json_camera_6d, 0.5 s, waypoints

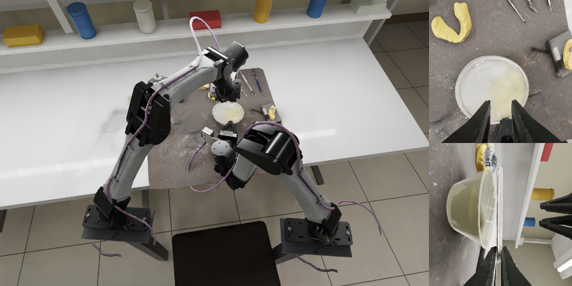R 59 -67 968, 17 -82 55, 1 -55 -83, 4. L 53 -157 945, 20 26 94, 97 8 -23, 21. Camera 872, 1 -49 -87
{"right": {"position": [0.059, -0.067, 0.968], "rotation": [-0.986, -0.147, 0.082, 0.014, -0.555, -0.832], "gripper": 0.004}, "left": {"position": [0.053, -0.157, 0.945], "rotation": [0.134, -0.961, 0.241, 0.970, 0.078, -0.229], "gripper": 0.021}}

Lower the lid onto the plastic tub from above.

{"right": {"position": [0.057, -0.069, 0.969], "rotation": [-0.989, -0.125, 0.080, 0.002, -0.554, -0.832], "gripper": 0.000}, "left": {"position": [0.052, -0.148, 0.959], "rotation": [0.138, -0.956, 0.260, 0.973, 0.081, -0.216], "gripper": 0.020}}
